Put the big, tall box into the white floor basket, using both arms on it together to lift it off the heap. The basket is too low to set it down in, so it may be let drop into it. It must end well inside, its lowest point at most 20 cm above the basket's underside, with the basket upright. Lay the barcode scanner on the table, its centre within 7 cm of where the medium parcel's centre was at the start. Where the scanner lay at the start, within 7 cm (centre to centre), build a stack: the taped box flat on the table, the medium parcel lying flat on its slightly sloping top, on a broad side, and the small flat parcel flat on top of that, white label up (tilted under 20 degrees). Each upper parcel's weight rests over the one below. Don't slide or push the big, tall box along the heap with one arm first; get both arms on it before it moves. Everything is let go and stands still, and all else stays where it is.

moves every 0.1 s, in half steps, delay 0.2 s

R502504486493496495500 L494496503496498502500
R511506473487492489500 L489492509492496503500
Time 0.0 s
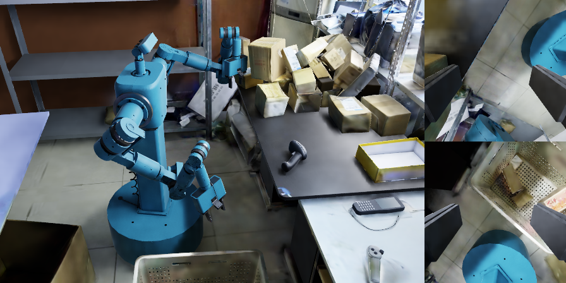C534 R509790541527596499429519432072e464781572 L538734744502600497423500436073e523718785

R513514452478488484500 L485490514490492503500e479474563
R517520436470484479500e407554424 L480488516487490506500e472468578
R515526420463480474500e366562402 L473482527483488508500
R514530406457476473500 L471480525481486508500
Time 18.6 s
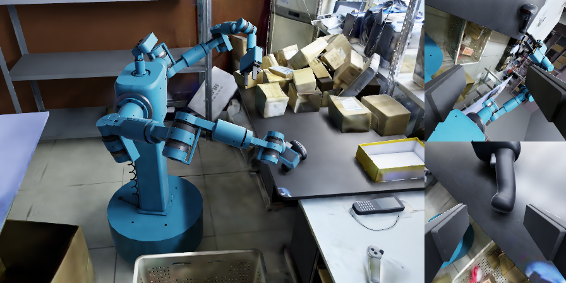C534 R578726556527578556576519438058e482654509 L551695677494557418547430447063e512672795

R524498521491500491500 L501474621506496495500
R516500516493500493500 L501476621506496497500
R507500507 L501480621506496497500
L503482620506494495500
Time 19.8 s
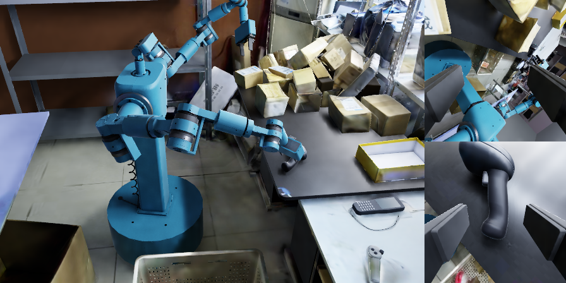C534 R585726562535580548577505436058e484651516 L553689757506569428553436444068e487675825

L535564597503478512500
L542576586504478514500
L544586572504478516500
L549592563502476518500
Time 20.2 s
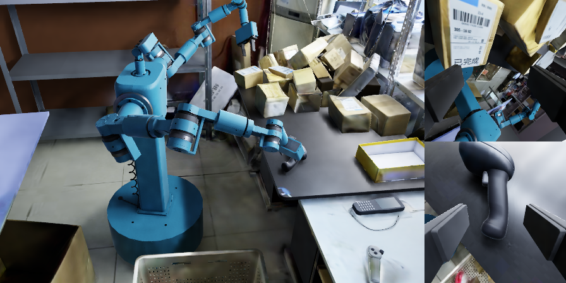C534 R585726562535580548577505436058e484651516 L560701780513572431565442451068e485678828

L544584551502478516500e525508485
L537576542504480514500e524504483
L526554533503486512500
L518536520501492508500
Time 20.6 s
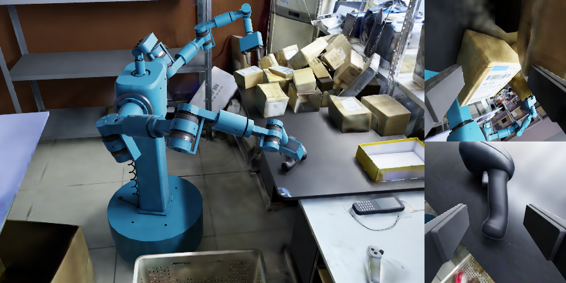C534 R585726562535580548577505436058e484651516 L570719793515574435579451462068e489681825

L509518509
L502506502
hold
hold
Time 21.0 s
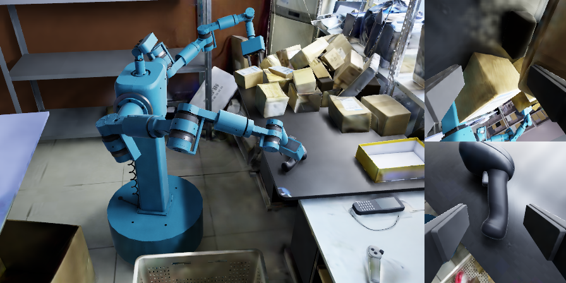C534 R585726562535580548577505436058e484651516 L573726797515576436583455466068e493682823

L493496509
L488494517
L486492520
L484492520
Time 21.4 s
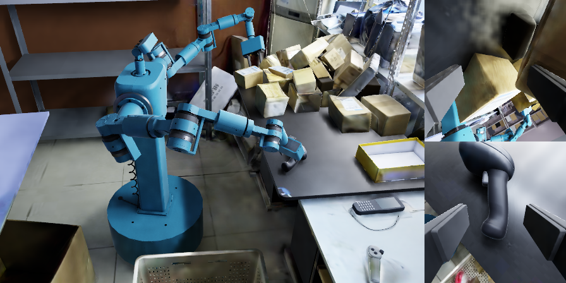C534 R585726562535580548577505436058e484651516 L572725798515576437583455466068e492682823

L478492519
L472494519
L472502505494478499500
L477508490488458497500
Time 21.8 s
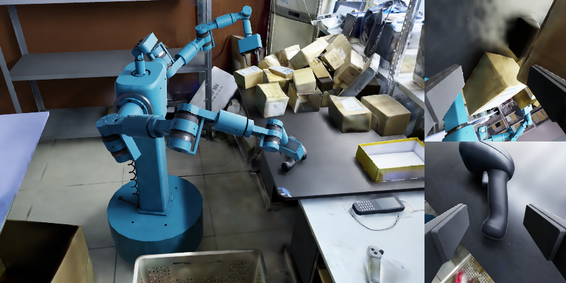C534 R585726562535580548577505436058e484651516 L568724802515576437583455467068e487683827

L474510487483454496500
L480512482483450496500
L480512484487458495500
L482510486490464497500
